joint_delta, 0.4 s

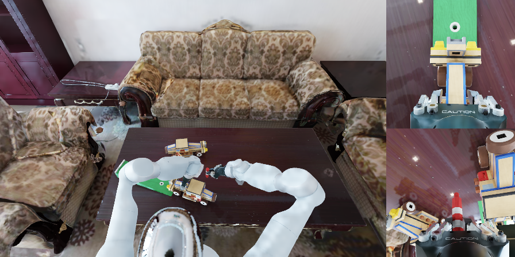R joints 49 52 -114 87 -85 1 16, 603 -102 178, 40 59 -70, -83 56 0, 19. L joints -39 -88 104 -66 145 -36 -58, 552 60 78, 8 24 -97, 95 -32 0, 49. Camera -81 -59 1262, 70 4 -71, 3 -100 -3

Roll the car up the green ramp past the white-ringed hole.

R500500500500500500500481 L503499502503502498503451
